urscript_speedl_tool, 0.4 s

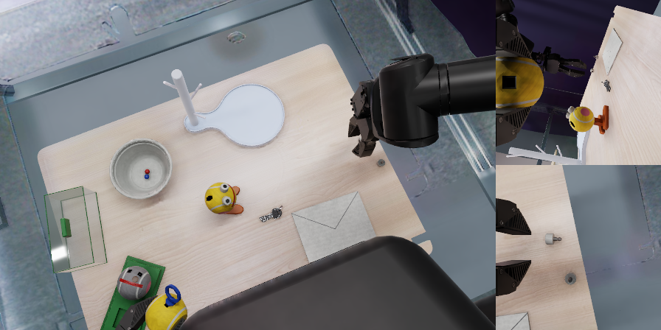R 258 845 275, 4 100 -1, 17 -2 -99, 34. L -137 699 -86, 62 19 76, -78 24 58, 56. Camera 904, 0 97 25, 100 0 0

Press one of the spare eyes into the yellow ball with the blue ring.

speedl(in_tool([0.023, -0.015, 0.016, 0.03, 0.05, -0.07]), a=5) # right
rq_move(174) # right
speedl(in_tool([0.000, 0.000, 0.000, 0.00, 0.00, 0.00]), a=5) # left
rq_move(160) # left
